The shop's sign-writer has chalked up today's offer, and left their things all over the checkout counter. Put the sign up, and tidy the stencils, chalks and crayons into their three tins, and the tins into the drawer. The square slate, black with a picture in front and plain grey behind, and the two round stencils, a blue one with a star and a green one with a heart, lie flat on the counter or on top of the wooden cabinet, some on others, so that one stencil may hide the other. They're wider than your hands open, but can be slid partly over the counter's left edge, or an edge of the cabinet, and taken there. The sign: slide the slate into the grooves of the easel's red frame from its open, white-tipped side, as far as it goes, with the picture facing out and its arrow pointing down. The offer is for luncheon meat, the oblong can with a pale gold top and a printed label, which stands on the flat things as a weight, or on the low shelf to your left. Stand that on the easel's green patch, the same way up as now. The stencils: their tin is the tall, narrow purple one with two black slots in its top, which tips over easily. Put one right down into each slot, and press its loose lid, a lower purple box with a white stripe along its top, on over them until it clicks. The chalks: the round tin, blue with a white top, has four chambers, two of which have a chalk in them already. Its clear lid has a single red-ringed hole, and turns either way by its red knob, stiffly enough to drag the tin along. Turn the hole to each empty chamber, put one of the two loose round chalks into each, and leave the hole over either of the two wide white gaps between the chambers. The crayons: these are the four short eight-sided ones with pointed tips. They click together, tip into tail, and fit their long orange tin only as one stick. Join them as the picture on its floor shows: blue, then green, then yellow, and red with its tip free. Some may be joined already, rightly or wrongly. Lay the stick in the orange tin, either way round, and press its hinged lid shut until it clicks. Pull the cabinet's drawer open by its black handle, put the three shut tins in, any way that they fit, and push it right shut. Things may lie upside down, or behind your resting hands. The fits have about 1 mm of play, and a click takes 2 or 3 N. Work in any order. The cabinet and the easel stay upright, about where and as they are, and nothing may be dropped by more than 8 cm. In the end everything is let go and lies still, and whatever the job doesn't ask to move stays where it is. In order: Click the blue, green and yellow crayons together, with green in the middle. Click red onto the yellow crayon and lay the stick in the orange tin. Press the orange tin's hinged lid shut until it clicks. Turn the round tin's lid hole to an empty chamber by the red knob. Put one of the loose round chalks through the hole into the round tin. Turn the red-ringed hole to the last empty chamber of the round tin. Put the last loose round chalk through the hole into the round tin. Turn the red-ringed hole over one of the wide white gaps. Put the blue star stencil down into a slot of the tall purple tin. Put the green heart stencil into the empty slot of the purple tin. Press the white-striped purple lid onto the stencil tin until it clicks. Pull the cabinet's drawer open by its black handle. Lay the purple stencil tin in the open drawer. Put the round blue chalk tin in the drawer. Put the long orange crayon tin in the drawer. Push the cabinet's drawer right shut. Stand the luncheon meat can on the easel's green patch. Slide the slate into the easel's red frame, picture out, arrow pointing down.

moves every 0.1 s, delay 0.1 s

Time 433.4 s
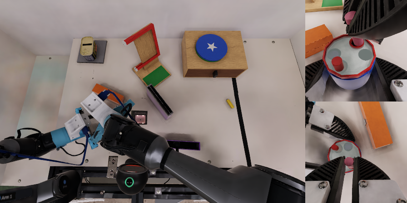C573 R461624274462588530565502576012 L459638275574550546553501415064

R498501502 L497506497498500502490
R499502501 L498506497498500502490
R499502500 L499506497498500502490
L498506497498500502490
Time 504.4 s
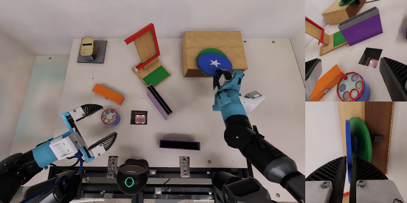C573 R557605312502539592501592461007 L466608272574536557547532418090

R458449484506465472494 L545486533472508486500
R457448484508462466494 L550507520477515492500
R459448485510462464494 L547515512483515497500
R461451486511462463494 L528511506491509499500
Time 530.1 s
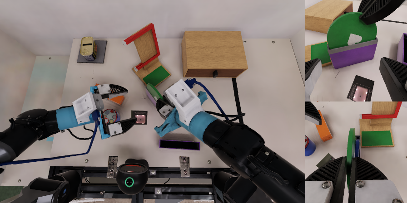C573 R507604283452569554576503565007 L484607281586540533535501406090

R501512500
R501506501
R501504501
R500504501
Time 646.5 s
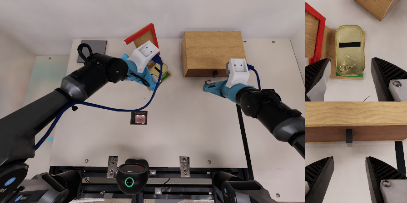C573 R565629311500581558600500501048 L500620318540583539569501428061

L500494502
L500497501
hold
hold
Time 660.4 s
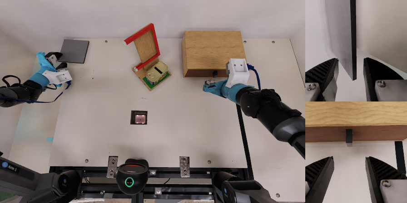C573 R565629311500581558600500501048 L392642346505546588497589454037

hold
hold
L500500500500499499463
L500500500500500499463
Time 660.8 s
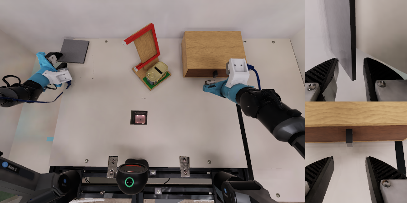C573 R565629311500581558600500501048 L392642346505546588497589454023

L500500500500500500478
L500502498499500500485
L500503498499500500486
L500503498499500500486
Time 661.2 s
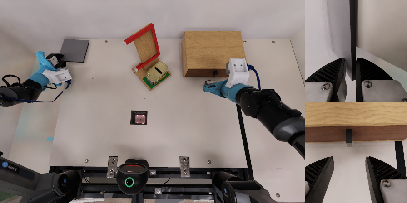C573 R565629311500581558600500501048 L392641347505545589497589455015

L500503498
L500503498
L500503498
L500503498
L500502498
L500503498
L500502498
L500502498
L499493499
L499484499
L499475499
L499469499
L498467500500499500487
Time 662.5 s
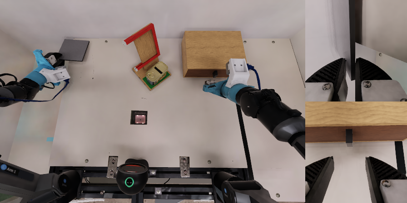C573 R565629311500581558600500501048 L392636346506547588497588453012

L498466501501499500489
L498465502501499500490
L498462503502500501491
L508463497502494489492
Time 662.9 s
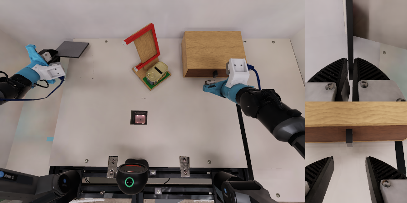C573 R565629311500581558600500501048 L392628345506548587498588452008

L519466491503489477494
L532464484504484462494
L540457483506481454494
L543451482508479449494
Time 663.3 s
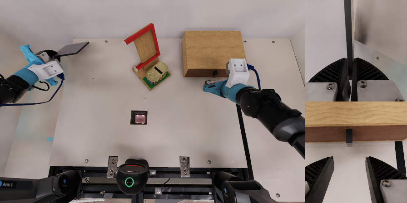C573 R565629311500581558600500501048 L399624338506550587531582451007

L545447482509479447494
L545447481509481446494
L545447481509482445494
L546447480509484445494
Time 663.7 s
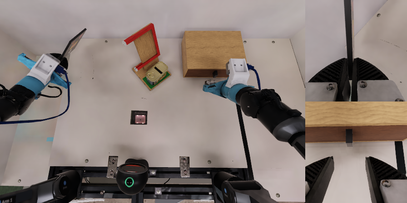C573 R565629311500581558600500501048 L413614330508543590579552468007

L546446479509485444494
L546446479509488443494
L545447478508490443494
L545447477507492442494
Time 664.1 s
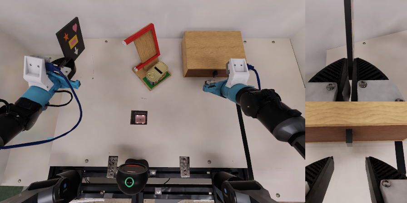C573 R565629311500581558600500501048 L428605321514534593599499485007

L545447476506494442494
L545448476505497442494
L544448476504499442494
L543449475502501442494
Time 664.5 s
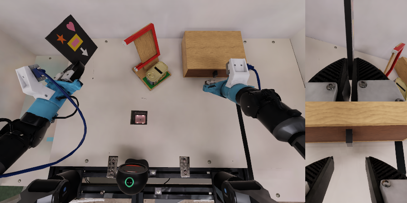C573 R565629311500581558600500501048 L442596312524524594581442494007

L543450474500503442494
L542451473497505443494
L541453473495506444494
L537456474493507446494
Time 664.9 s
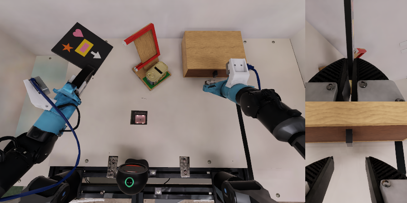C573 R565629311500581558600500501048 L457588303537514592535406500007

L534460475491508449494
L527468480491507457494
L523474483492506464494
L513477491497503476494
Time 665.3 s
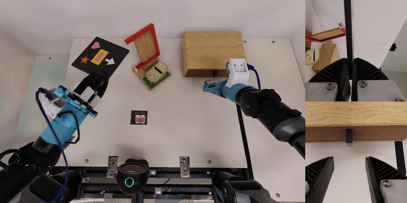C573 R565629311500581558600500501048 L468586296548509587490402516007

L505476496502500485494
L500474500506499492494
L499474501507499494494
L499475501507499495494
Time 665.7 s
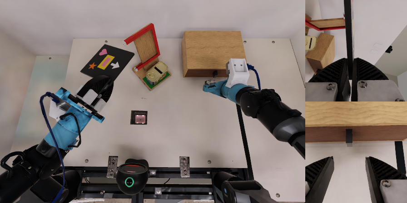C573 R565629311500581558600500501048 L469586295549509587482404520007

L499475501508499495494
L499478501507499496494
L500483501505500497494
L500490501
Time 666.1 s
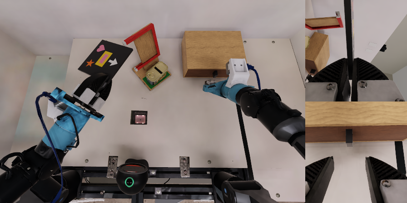C573 R565629311500581558600500501048 L469581295549502587478403515007

L500495501
hold
hold
hold
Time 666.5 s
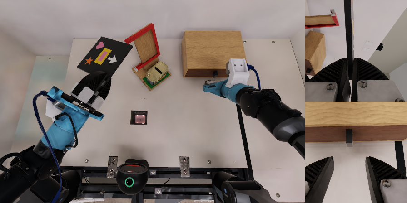C573 R565629311500581558600500501048 L469580295549501587477404514007

hold
hold
R492492488504502505485 L516502506501500507494
R485484477509504509485 L531503513502500513494
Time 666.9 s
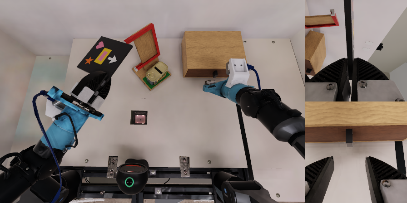C573 R565628311499581559600500501042 L470579295549500587479403513007

R466470483517510522491 L552504522504500522494
R452459497524515534500 L564507529504500529494
R445452510525517543500 L567508529504500531494
R446450515524518547500 L565509527503500530494
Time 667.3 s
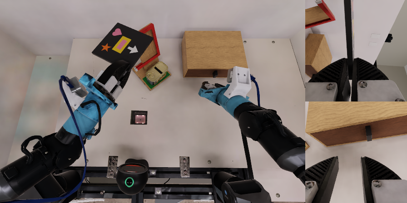C573 R551618307486565575595531491033 L489577304549507587504400506007

R452451515520517550500 L555511521502500526494
R457452513517516552500 L546512517501501522494
R463452511515514552500 L528513509499501515494
R469454510513514552500 L515513503498501508494
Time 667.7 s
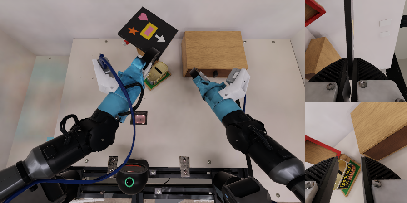C573 R535601312472536589561578488033 L504576311547515587528404501007

R478459509511514553500 L507512499497501504494
R483463509509513553500 L505512498497501502494
R487468508508511551500 L505511497498501502494
R488472508508510548500 L506511497498501502494
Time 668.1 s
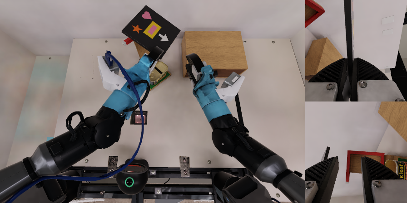C573 R527588315472509596505600492033 L505577312547516587529404502007

R482481508506506537500 L504509498
R475487509504502528500 L502506499
R481491507503500516500 L500503500
R490494504502500508500
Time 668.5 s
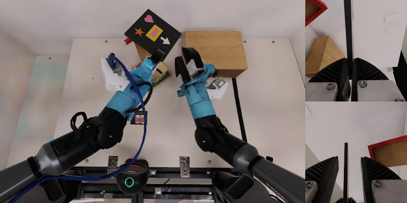C573 R520585318475497597471596496033 L506579311547518587531405503007

R499496502502501503500
R502496502
R501496501
R501497501
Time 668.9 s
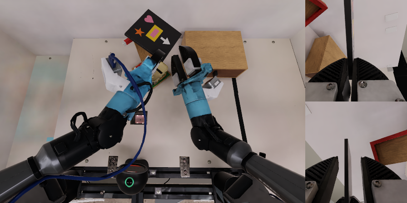C573 R520584318475496597469595496033 L506579311547518586531405503007

R500498501
hold
hold
hold
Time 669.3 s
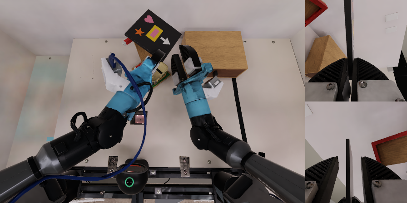C573 R520584318476495597468595497033 L506579311547518586531405503007

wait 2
R498498508
R495496515
R493496521500499499500
R492498523
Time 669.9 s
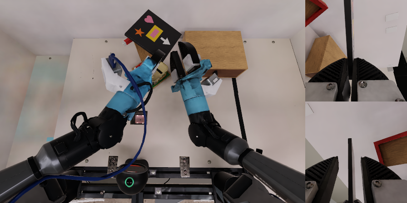C573 R519582322477493597467594499033 L506579311547518586531405503007

R492499523500498497500
R491499522500498497500
R494500515
R497502507
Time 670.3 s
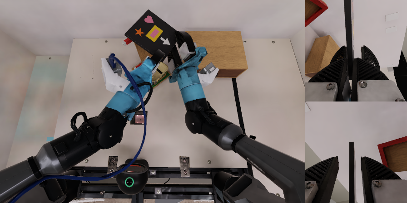C573 R516580329476492597469595500033 L506579311547518586531405503007

R499503502
R499503501
R499503501
R499503501
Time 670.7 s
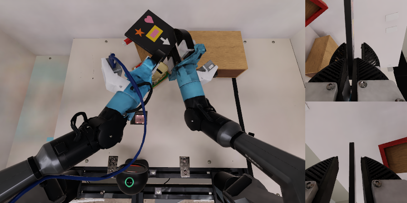C573 R516580329475493597469595499033 L506579311547518586531405503007

R500502500
R500502500
hold
hold
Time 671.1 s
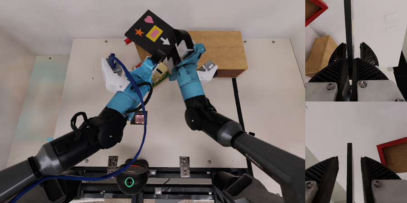C573 R516581329475494597470595498033 L506579311547518586531405503007

hold
R500500500500501500467
R500500500500501500467
R500500500500500500481
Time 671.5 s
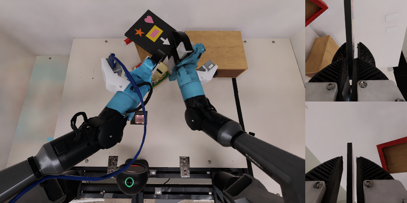C573 R516581329475494597470596498007 L506579311547518586531405503007

R501499500500501500494
R501499500500501501494
R500499500500500501494
hold
hold
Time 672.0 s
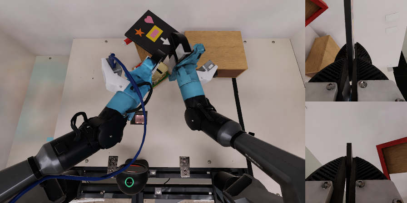C573 R516581329475494597471596498007 L506579311547518586530405503007

hold
hold
L500500500500500500527
L500500500500500501527
L500500500500500500520
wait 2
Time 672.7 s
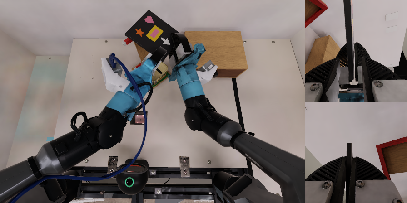C573 R516581329475494597470595498007 L506579311547518586532405503032

hold
hold
L495499491
L491497482
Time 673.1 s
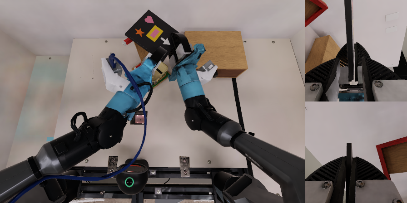C573 R516581329475494597470595498007 L506580311547518586531405503032

L486495476
L484492474
L488490479497504501500
L494488483494509502500
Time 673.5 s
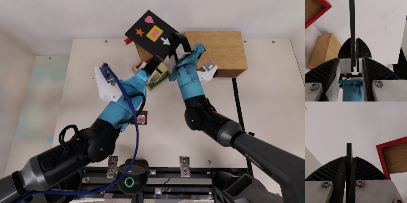C573 R516581329475494597470595498007 L502578303548519586531405504032

L495490491492512503500
L493492497491513503500
L490491502491513503500
L490491504493514503500
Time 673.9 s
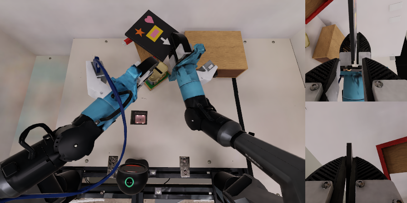C573 R516581329475494597470595498007 L500577302558530576535407510032

L490493503493514503500
L494492501497512501500
L495490501498512498500
L494489504498513497500
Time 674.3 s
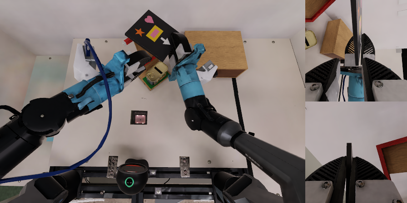C573 R516581329475494597470595498007 L496577304565537566539409512032

L492490505497515497500
L492494507497516497500
L493496506497516496500
L494496506498517495500
